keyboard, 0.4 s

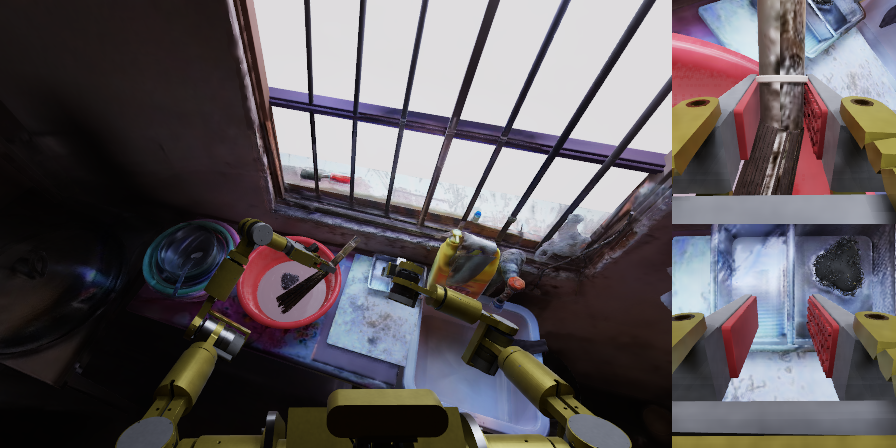R 210 1095 631, 4 89 45, 97 8 -25, 33. L -21 1068 651, 68 73 7, 50 -39 -78, 25. Camera 1396, 0 78 62, 100 0 0

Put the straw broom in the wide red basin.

R> a1 r4 w2 L> d1 f8 s1 l1 z16
